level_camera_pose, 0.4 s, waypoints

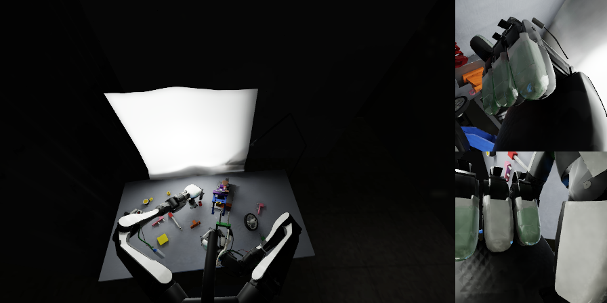R -50 1049 287, 6 84 54, 99 2 -15, 9, tips 44 87 62, 47 56 69, 19 76 -1, 32 72 -13, 47 73 -29. L -181 1167 503, 44 87 -22, 44 0 90, 35, tips 14 -101 67, 19 -43 73, 9 -76 -4, 27 -74 -14, 44 -77 -30. Camera 1200, 1 78 63, 100 -1 0
R488762322506584554599502485009t500500500i500500500m500500500r500500500l500500500 L455792376544587478544500590035t500500500i500500500m500500500r500500500l500500500

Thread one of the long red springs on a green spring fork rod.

R488762322506584554599502485000 L457795375545587478543500590041i500499500
